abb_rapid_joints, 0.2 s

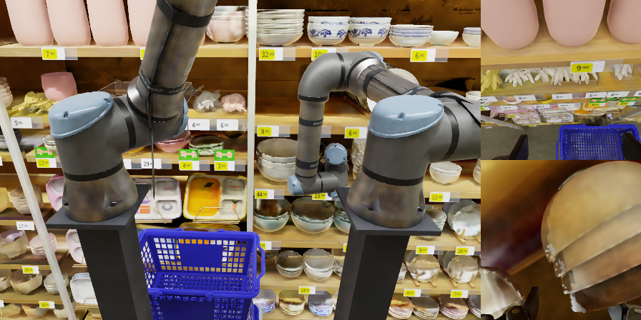R joints -77 -174 -96 67 64 219, 721 -393 -176, 90 -24 -35, 39 80 45, 66. L joints -45 -52 -109 -86 71 42, 371 363 440, 49 2 -87, -2 -100 -3, 88. Camera -575 -18 399, 90 3 -44, 3 -100 0
T_ROB_R: MoveAbsJ [-76.6,-174.1,-96.0,67.1,63.8,219.3], vmax, fine, tool0;
T_ROB_R: g_MoveTo 65.7;
T_ROB_L: MoveAbsJ [-45.2,-52.5,-109.4,-85.6,71.2,42.0], vmax, fine, tool0;
T_ROB_L: g_MoveTo 87.5;

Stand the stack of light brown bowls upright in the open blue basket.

T_ROB_R: MoveAbsJ [-76.9,-174.6,-95.4,66.7,64.0,219.1], vmax, fine, tool0;
T_ROB_R: g_MoveTo 66.2;
T_ROB_L: g_MoveTo 87.6;
